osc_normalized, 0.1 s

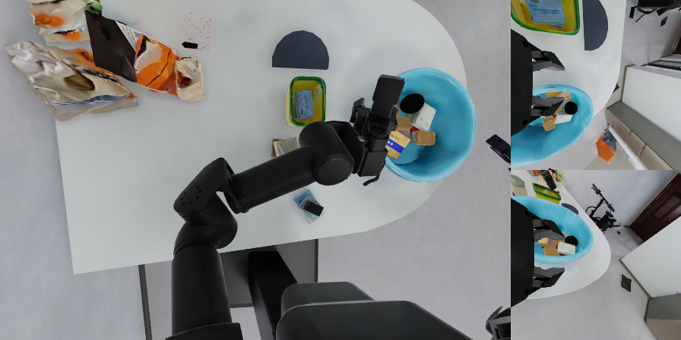R 342 -510 171, 73 27 -63, -20 -80 -57, 59. L 429 -167 170, 56 -44 -70, -24 -90 37, 56. Camera 290 216 837, -3 -13 -99, 1 -99 13

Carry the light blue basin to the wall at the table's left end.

[0.002, -0.010, -0.003, 0.000, 0.000, 0.000, -0.09, -0.002, -0.011, -0.001, 0.000, 0.000, 0.000, -0.05]
